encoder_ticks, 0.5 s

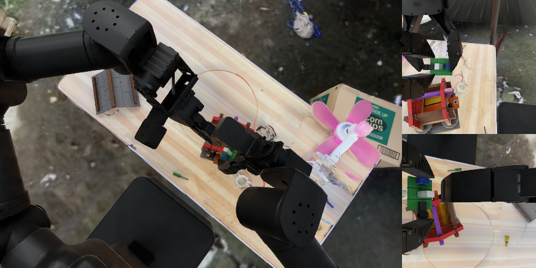R joints -95 -34 72 -108 -26 73 81, 450 -25 312, -5 34 -94, 100 9 -2, 72. L joints -124 42 -113 -88 24 -42 -53, 439 20 375, 6 -65 -76, -8 76 -65, 28. Camera 342 -12 985, 14 11 -98, 62 -78 0
971,1664,2862,824,1756,2878,2970,72,634,2522,764,1049,2316,1566,1447,28

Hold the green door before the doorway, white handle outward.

971,1664,2862,824,1756,2879,2970,31,654,2488,760,1064,2309,1577,1454,28
